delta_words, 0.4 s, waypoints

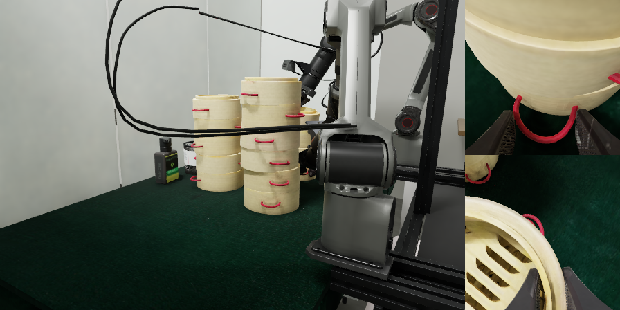R 179 95 1064, -53 85 1, -10 -8 99, 15. L 200 257 921, -23 69 69, 95 2 30, 41. Camera 289, 0 22 98, 100 0 0

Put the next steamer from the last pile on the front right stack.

R left 1 down 13 away 4 tipnear 4 tipright 5 close 15 L right 0 tipaway 0 close 41
